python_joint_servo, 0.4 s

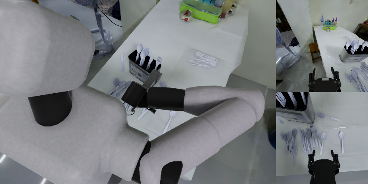R joints 82 36 -113 -130 141 -22 -79, 292 -86 90, 33 -4 -94, -17 -99 -2, 70. L joints 8 18 -19 -116 2 53 -43, 465 314 146, 77 -24 -59, -28 -96 3, 70. Camera -64 -215 839, 47 22 -85, 43 -90 0
right.servo_j([1.439, 0.628, -1.977, -2.263, 2.468, -0.390, -1.386])
right.gripper.move(0.070)
left.servo_j([0.139, 0.317, -0.340, -2.018, 0.036, 0.926, -0.743])
left.gripper.move(0.070)

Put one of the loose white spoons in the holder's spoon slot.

right.servo_j([1.421, 0.575, -1.971, -2.202, 2.530, -0.450, -1.387])
